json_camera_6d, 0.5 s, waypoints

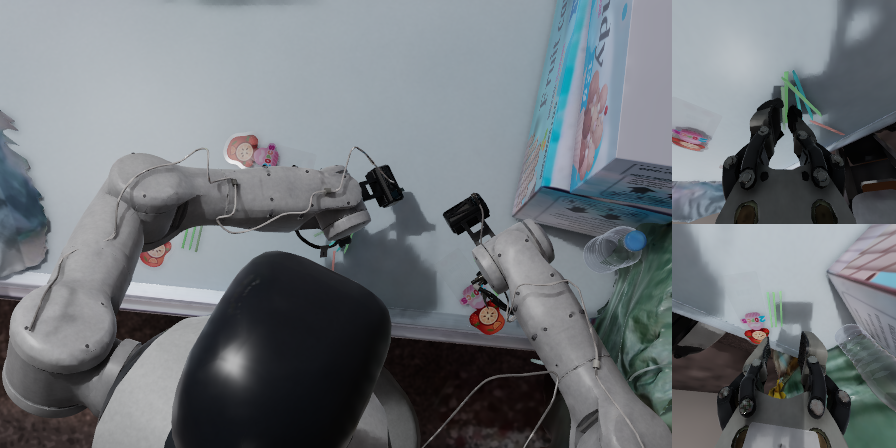R 284 69 1651, 10 9 99, 84 -53 -4, 40. L -1 4 1746, 0 15 99, 43 89 -13, 6. Camera 1737, 0 -15 -99
{"right": {"position": [0.284, 0.069, 1.651], "rotation": [-0.525, -0.841, 0.128, 0.845, -0.533, -0.042], "gripper": 0.040}, "left": {"position": [-0.001, 0.004, 1.746], "rotation": [0.901, -0.429, 0.066, 0.434, 0.891, -0.132], "gripper": 0.006}}

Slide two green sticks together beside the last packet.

{"right": {"position": [0.284, 0.069, 1.651], "rotation": [-0.524, -0.842, 0.129, 0.845, -0.533, -0.043], "gripper": 0.040}, "left": {"position": [-0.001, 0.005, 1.746], "rotation": [0.899, -0.433, 0.067, 0.438, 0.889, -0.133], "gripper": 0.000}}
